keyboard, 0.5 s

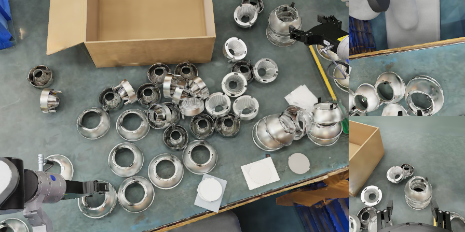R 315 694 451, -30 58 76, 92 -2 39, 69. L -183 786 73, 35 94 4, -92 35 -15, 27. Camera 874, 0 95 31, 100 0 0

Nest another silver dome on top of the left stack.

L> a52 f1 w32
